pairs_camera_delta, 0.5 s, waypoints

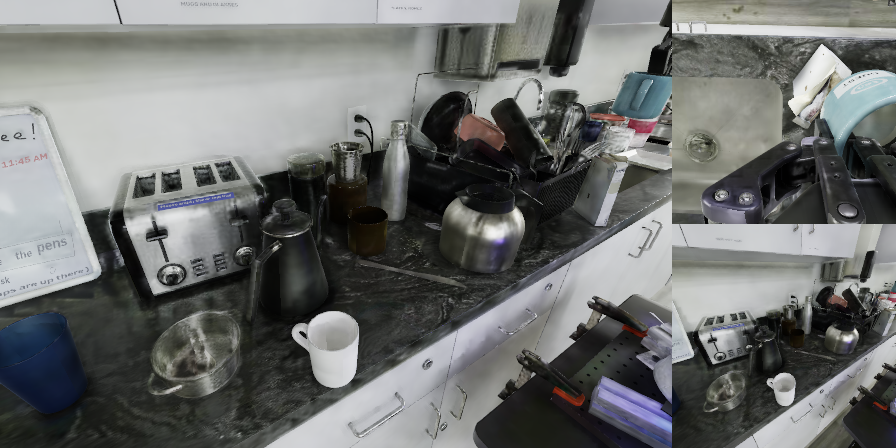R 691 -296 705, 1 85 53, -85 29 -45, 10. Camera 434, -3 -87 -49

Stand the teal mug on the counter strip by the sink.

position x=+89 y=+9 z=+73 rotation rx=-0.8 ry=+2.6 rz=-2.4 grip=-10
